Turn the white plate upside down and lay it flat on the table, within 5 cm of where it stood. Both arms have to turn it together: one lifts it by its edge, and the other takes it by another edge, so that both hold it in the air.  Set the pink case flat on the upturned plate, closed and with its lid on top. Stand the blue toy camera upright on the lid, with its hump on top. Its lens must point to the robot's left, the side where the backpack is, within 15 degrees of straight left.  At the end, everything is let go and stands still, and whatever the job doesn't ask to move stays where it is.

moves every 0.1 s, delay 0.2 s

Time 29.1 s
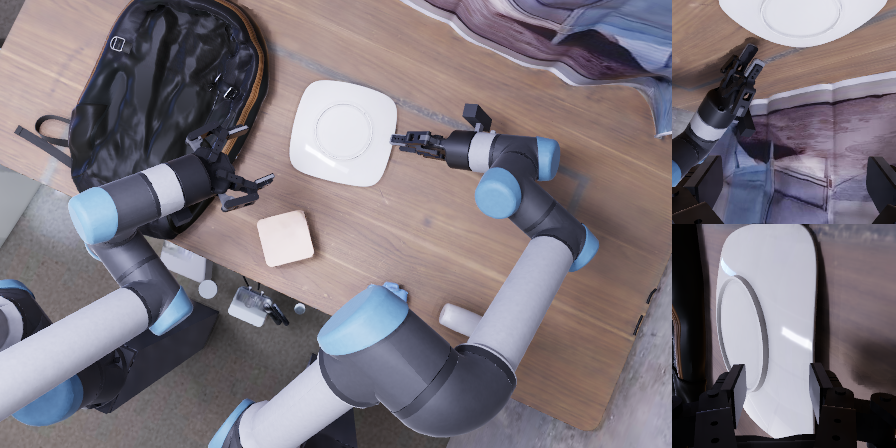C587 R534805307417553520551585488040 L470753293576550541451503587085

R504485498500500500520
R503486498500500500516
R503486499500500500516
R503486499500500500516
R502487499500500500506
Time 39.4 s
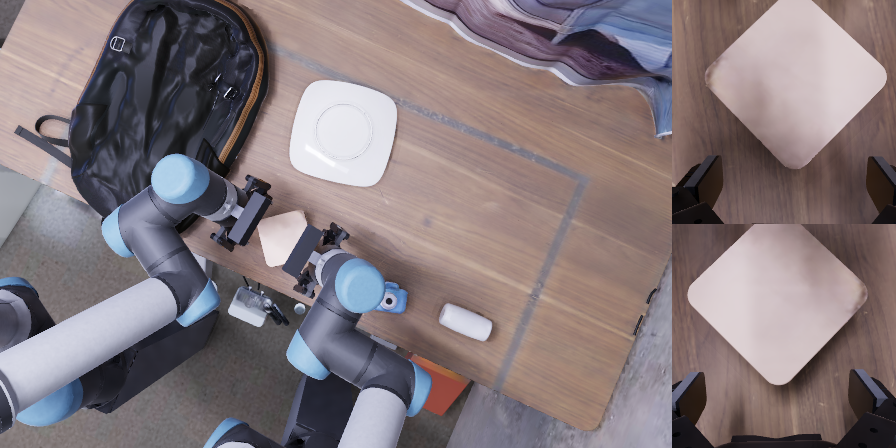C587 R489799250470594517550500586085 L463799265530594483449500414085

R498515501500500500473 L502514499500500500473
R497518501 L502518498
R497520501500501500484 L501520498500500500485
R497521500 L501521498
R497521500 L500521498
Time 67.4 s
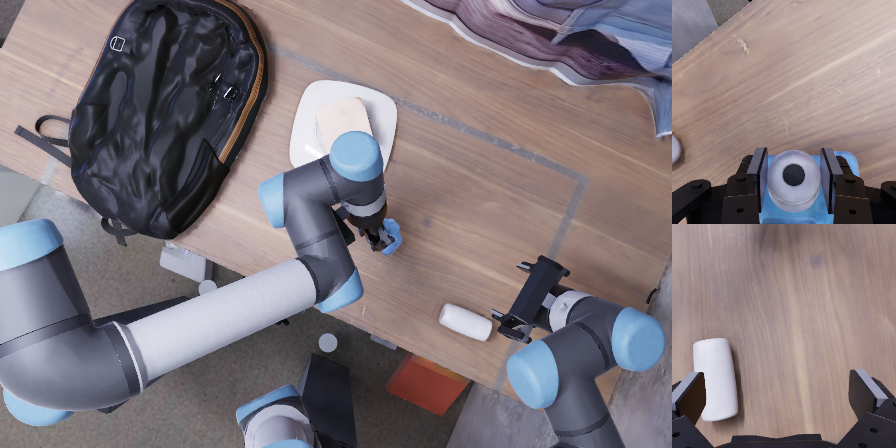C587 R577767235470594517551501586085 L518789257513591461443539573031

L494493519506510488490
L494493520507510488490
L493492521507511487490
L494493518506510489490
L494493519507510488490
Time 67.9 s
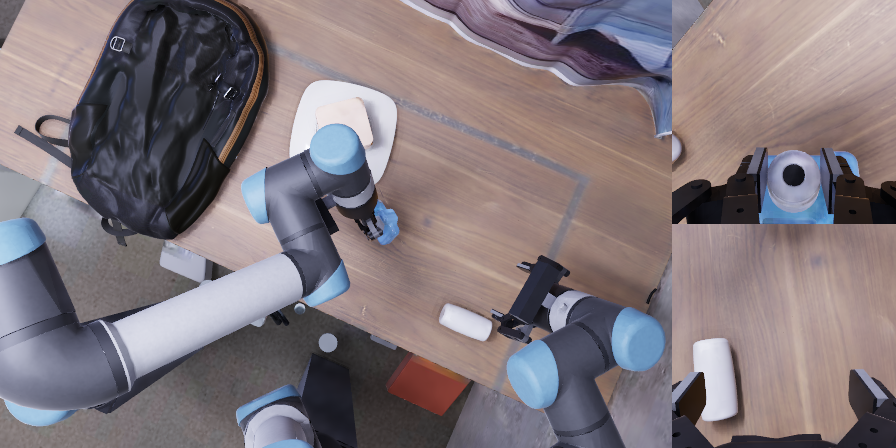C587 R577767235470594517551501586085 L516787263521592466457540581031

L494493519507510488490
L493493521507511487490
L494493518506510489490
L494493519506510488490
L494492519507511488490
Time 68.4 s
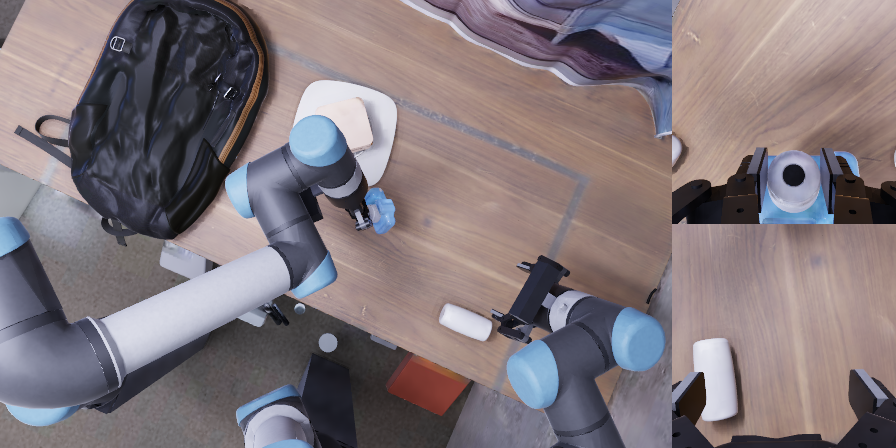C587 R577767235470594517551501586085 L514786269529591470472538588031

L493492521507511487490
L494493517506509489490
L494493518507510488490
L494492519507510488490
L493492520508511487490
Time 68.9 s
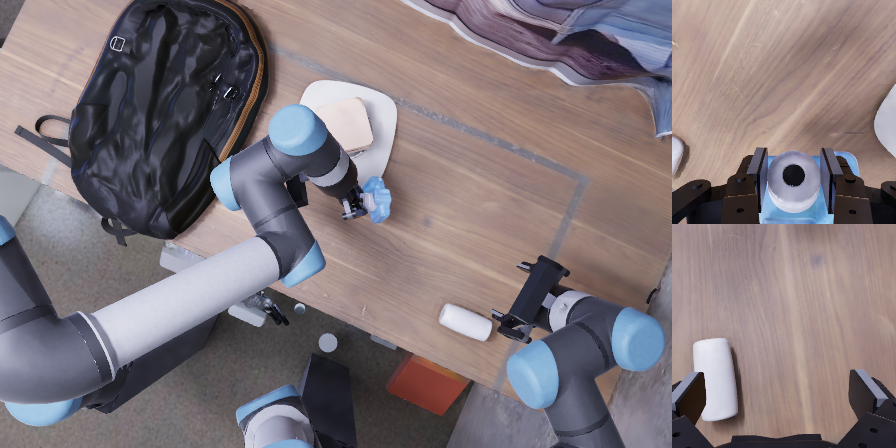C587 R577767235470594517551501586085 L513785274536589472485535592031

L494493517506510489490
L494493518506510488490
L494493519506510488490
L493493521507511487490
L494495518506509490490
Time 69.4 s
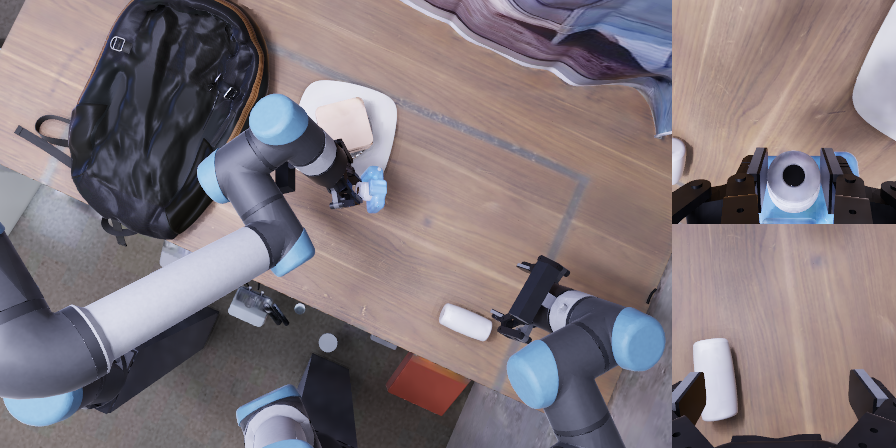C587 R577767235470594517551501586085 L511783280543586474499530595031

L494497518506509490490
L493498519505508491490
L493499521505509490490
L494500518504507492490
L493501519504507492490
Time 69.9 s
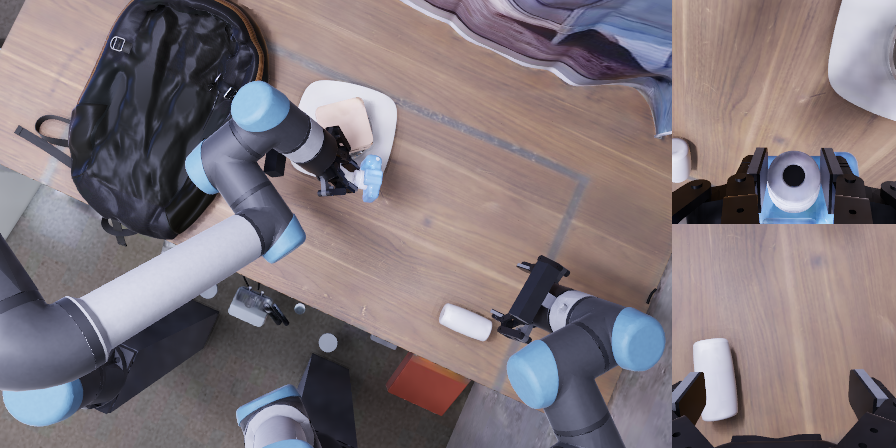C587 R577767235470594517551501586085 L509781285550582474511523597031

L494501520504507492490
L493501521504507492490
L495500519504506493490
L494501520504505493490
L494501521504505494490
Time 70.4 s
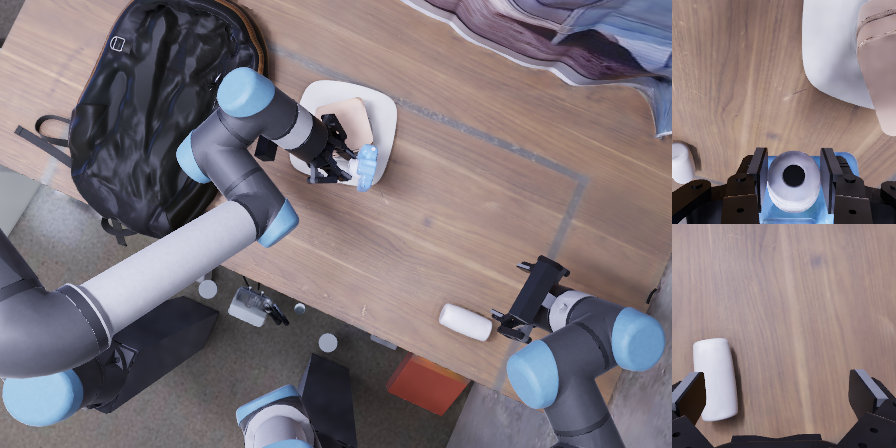C587 R577767235470594517551501586085 L507782291555579474520518596031

L494502522503505494490
L495502520503504495490
L495502521503504495490
L494503522503504495490
L494503523503504495490
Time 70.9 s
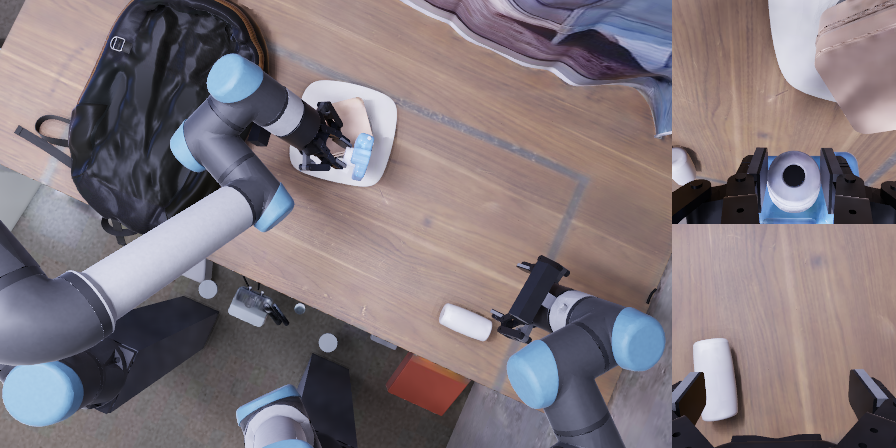C587 R577767235470594517551501586085 L505782297559577474526513596031

L494503521502504495490
L494503521502504495490
L494503521502504495490
L493504522503504495490
L494503520503504495490
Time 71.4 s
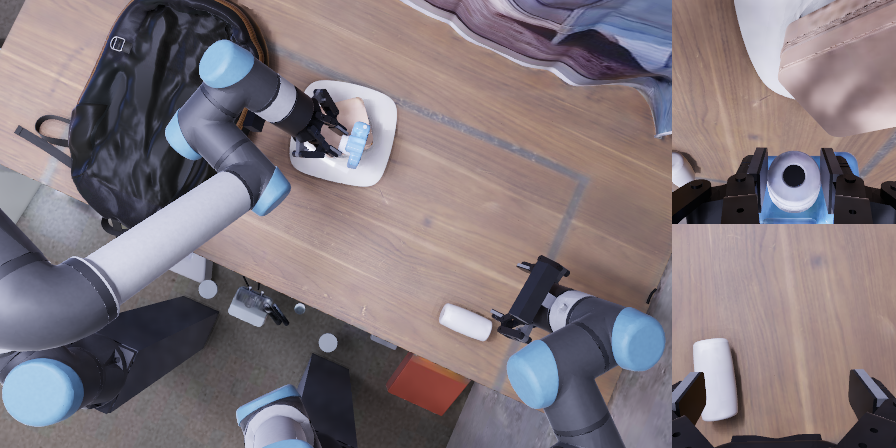C587 R577767235470594517551501586085 L503783303561574473531509595031

L494504521503504495490
L494504522503504495490
L493504523502504495490
L494503521502504496490
L494505520502504496490
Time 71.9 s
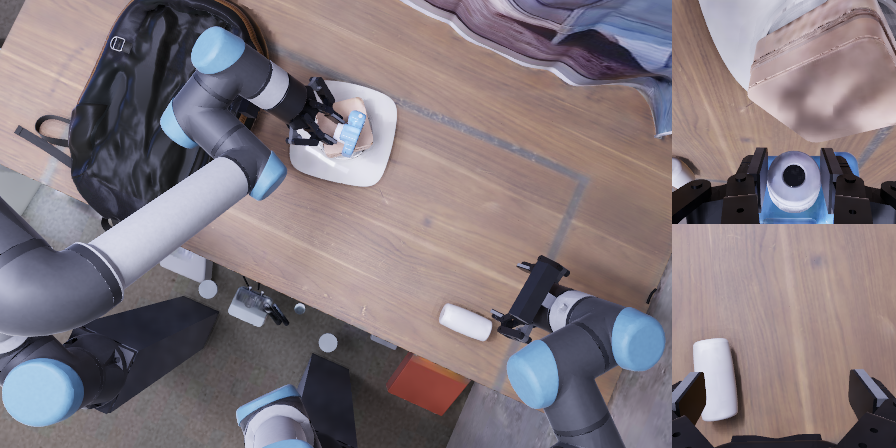C587 R577767235470594517551501586085 L501784309564572473535504593031

L494508520502504496490
L495507515502503497490
L497510511501502498490
L498512507
L499514504
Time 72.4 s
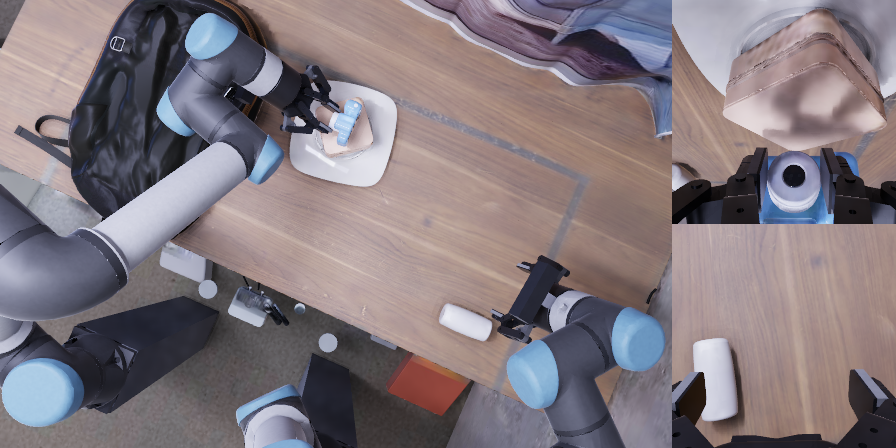C587 R577767235470594517551501586085 L499786314565570472539501592031

L500516503
L500514502
L500513501
L500511501
L500509500
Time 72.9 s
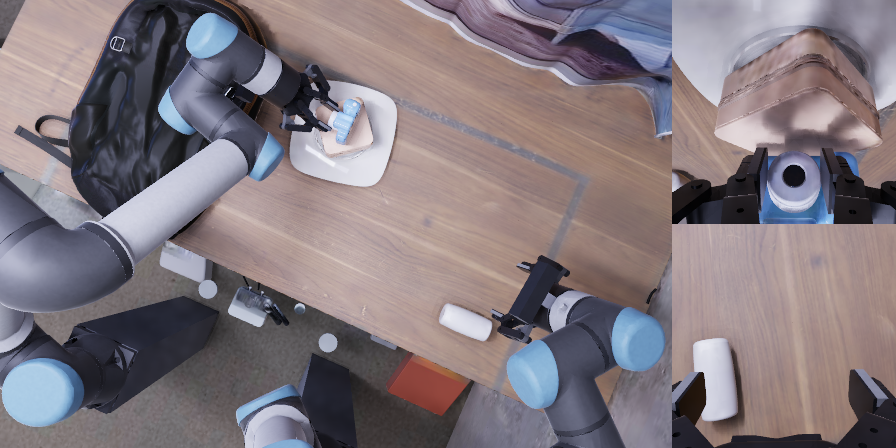C587 R577767235470594517551501586085 L499790316566570471540500592031

L500507500
L500505500
L500503500500500500520
L500502500500500500520
L500502500500500500520
